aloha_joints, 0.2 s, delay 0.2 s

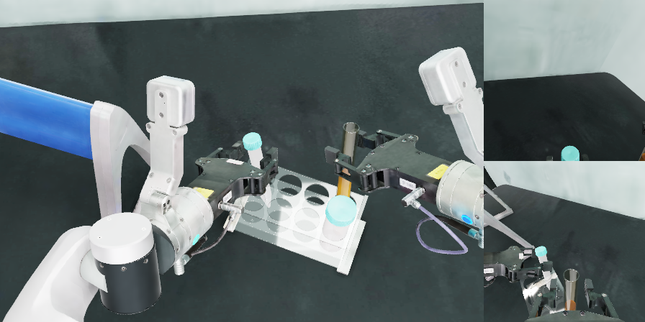R joints 16 39 -24 -102 47 38 13, 505 -105 157, 61 64 -47, 63 -75 -21, 37. L joints -15 15 30 -92 -40 31 8, 530 5 100, 74 -51 -44, -40 -86 31, 39. Camera 104 26 849, 49 -1 -87, -2 -100 0
[-0.260, 0.253, 0.530, -1.608, -0.705, 0.548, 0.139, 0.56, 0.272, 0.676, -0.422, -1.786, 0.812, 0.666, 0.225, 0.54]

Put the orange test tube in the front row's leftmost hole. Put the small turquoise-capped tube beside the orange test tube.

[-0.261, 0.251, 0.532, -1.607, -0.702, 0.545, 0.137, 0.56, 0.273, 0.673, -0.423, -1.781, 0.812, 0.669, 0.221, 0.55]
